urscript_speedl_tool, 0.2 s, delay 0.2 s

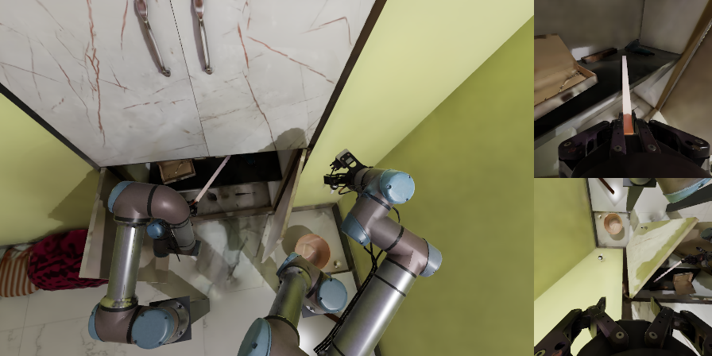R 319 786 358, -8 87 48, -98 0 -18, 87. L -284 1379 429, 36 68 63, 87 0 -49, 18. Camera 1399, 8 92 39, 100 -9 0

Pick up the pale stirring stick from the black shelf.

speedl(in_tool([0.000, 0.000, 0.000, 0.00, 0.00, 0.00]), a=5) # right
rq_move(0) # right
speedl(in_tool([0.000, 0.000, 0.000, 0.00, 0.00, 0.00]), a=5) # left
rq_move(255) # left
